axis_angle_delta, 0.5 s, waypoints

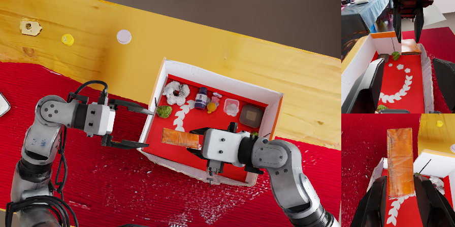R 265 -16 194, 1 84 -55, 99 6 12, 27. L 258 78 219, 10 -97 -22, -99 -7 -15, 54. Camera 162 3 857, 21 6 -98, 26 -96 0

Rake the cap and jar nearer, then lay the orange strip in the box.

right position: 0.5 0.0 0.3; rotation: -0.04 -0.98 -0.17 1.1; gripper: 0.0
left position: 0.0 -0.2 0.3; rotation: -0.26 -0.70 -0.66 1.2; gripper: 5.4
